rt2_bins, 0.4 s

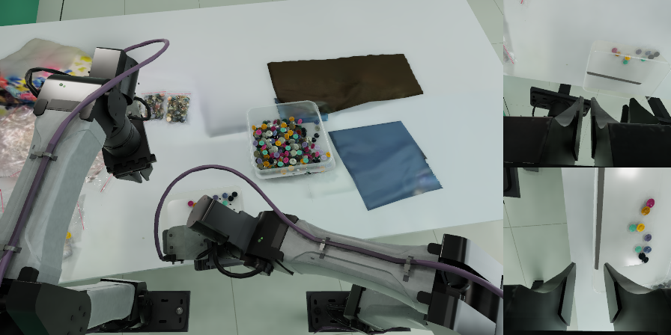R 129 55 360, 13 49 -86, 97 10 20, 36. L 234 203 479, 17 4 -99, 29 -96 1, 9. Camera -22 6 1080, 41 -1 -91, 0 -100 2

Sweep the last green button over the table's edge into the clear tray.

0 128 125 140 128 128 128 149 128 128 128 128 128 128 225
